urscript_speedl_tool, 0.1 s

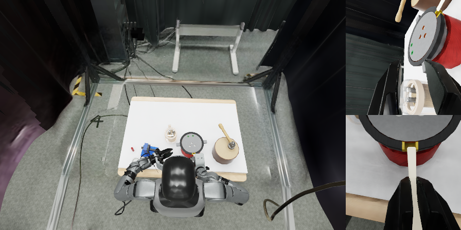R 131 1100 325, -12 71 69, 99 4 13, 7. L -13 1050 367, 89 15 44, 2 93 -36, 26. Camera 1224, 0 87 50, 100 0 0

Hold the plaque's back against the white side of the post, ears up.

speedl(in_tool([-0.006, 0.000, 0.017, 0.01, 0.04, -0.04]), a=5) # right
rq_move(255) # right
speedl(in_tool([0.000, 0.000, 0.000, 0.00, 0.00, 0.00]), a=5) # left
rq_move(173) # left
